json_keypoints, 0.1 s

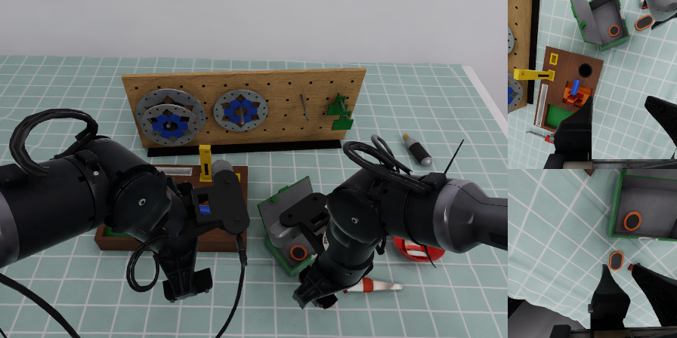R 229 -90 41, 1 3 -100, 62 -79 -2, 44. L 252 97 109, 21 -20 -96, -95 -26 -15, 87. Camera 34 32 551, 63 -2 -78, 0 -100 3
{"right": {"points": [228.5, -92.6, 160.9, 209.4, -64.3, 41.5, 249.2, -114.8, 40.4]}, "left": {"points": [226.8, 121.2, 223.7, 200.4, 83.1, 100.7, 302.6, 111.4, 116.8]}}

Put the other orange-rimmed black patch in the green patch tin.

{"right": {"points": [229.5, -92.9, 156.2, 209.3, -67.3, 36.3, 249.6, -117.3, 36.0]}, "left": {"points": [216.5, 141.8, 230.2, 196.6, 88.7, 111.4, 291.1, 140.0, 121.8]}}
